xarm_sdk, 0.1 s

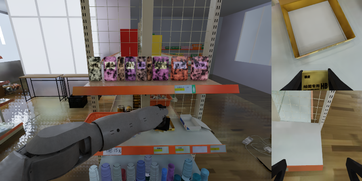R 607 -294 -441, 80 -10 -59, -1 -99 15, 89. L 833 -89 54, 60 -20 -78, -31 -95 0, 37. Base. Camera 142 61 517, 95 0 -31, 0 -100 0
right.set_servo_cartesian([606.9, -293.9, -440.5, 165.3, -52.8, 11.3])
right.set_gripper_position(843)
left.set_servo_cartesian([833.1, -89.2, 54.3, 179.7, -38.9, -17.7])
left.set_gripper_position(349)
base.move(0.0, 0.0, 0.0)

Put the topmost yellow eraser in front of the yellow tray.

right.set_servo_cartesian([606.8, -293.8, -440.3, 165.3, -52.8, 11.3])
left.set_servo_cartesian([832.6, -91.1, 48.9, 179.8, -38.7, -18.0])
left.set_gripper_position(253)
base.move(-0.2, 0.2, 0.0)
